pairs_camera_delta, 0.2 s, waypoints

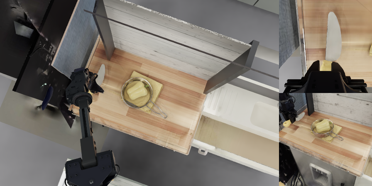R -156 -13 965, 1 16 99, 94 33 -7, 23. Camera 1005, 0 -13 -99

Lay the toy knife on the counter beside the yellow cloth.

position x=+37 y=+2 z=-40 rotation rx=+1.4 ry=-0.2 rz=+0.3 grip=-23
